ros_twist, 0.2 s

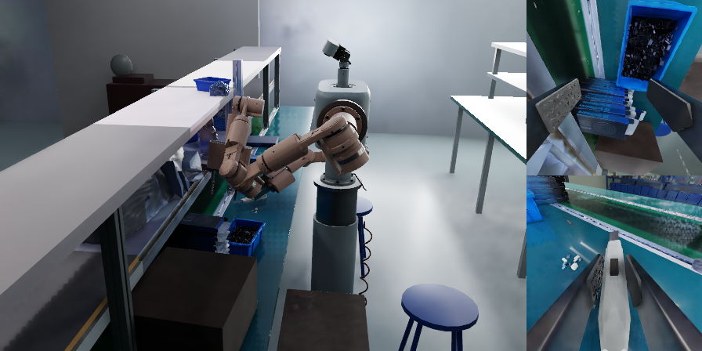R 361 -224 40, 71 55 -44, 63 -78 5, 26. L 407 186 212, 14 15 -98, -99 4 -13, 82. Camera 41 1769 873, 13 -93 -34, -99 -14 0

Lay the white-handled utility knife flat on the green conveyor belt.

right_twist: {linear: {x: 0.182, y: 0.057, z: 0.007}, angular: {x: 0.04, y: -0.08, z: -0.44}}
right_gripper: {position: 0.019}
left_twist: {linear: {x: 0.000, y: 0.000, z: 0.000}, angular: {x: 0.00, y: 0.00, z: 0.00}}
left_gripper: {position: 0.082}
